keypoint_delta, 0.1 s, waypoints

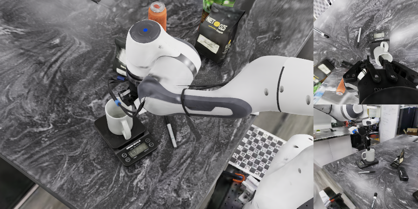R -40 1012 720, -5 99 15, -89 2 -46, 40. Camera 1186, 0 82 57, 100 0 0

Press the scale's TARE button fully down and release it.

R537575467481487546480492531
